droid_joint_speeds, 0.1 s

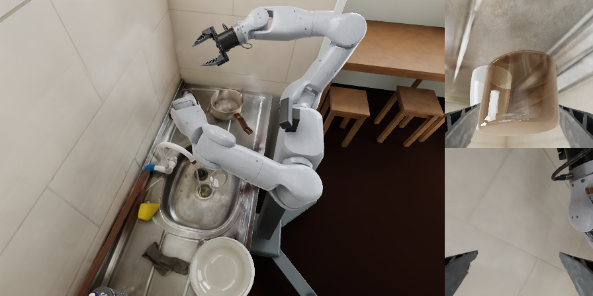R joints -64 70 69 -119 -62 9 -36, 409 -235 451, 82 46 -34, -57 68 -47, 82. L joints 158 95 -142 -66 54 -24 9, 515 -229 118, 28 -63 -73, 88 46 -6, 70. Camera 156 585 1024, 12 -57 -81, -98 -19 0

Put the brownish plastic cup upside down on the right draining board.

[0.00, 0.00, 0.00, 0.00, 0.00, 0.00, 0.00, 0.00, 0.26, 0.10, -0.10, -0.01, 0.29, 0.04, -0.44, 0.64]
